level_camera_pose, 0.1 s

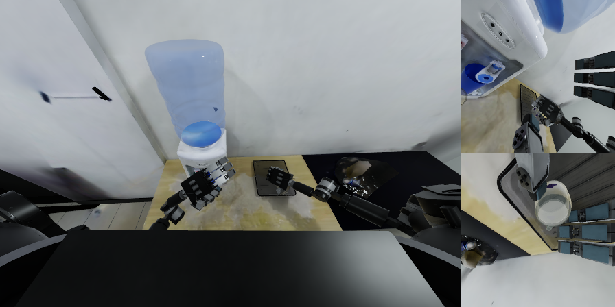R 374 826 456, 74 63 24, 25 8 -97, 49, tips -108 -60 135, -125 -131 133, -87 -134 134, -64 -154 128. L -42 582 326, 42 64 65, 29 -77 57, 107, tips -109 46 142, -153 166 134, -128 188 132, -102 206 124. Base. Camera 891, 1 75 66, 100 -1 0
R594707364574563524525508403049t500500500i500500500m500500500r500500500 L489646331542564565529423557107t500500500i500500500m500500500r500500500 B500500500

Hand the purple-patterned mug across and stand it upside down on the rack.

R593708364573563525525509404048t501500500 L489645332541564565529423557106i499501500
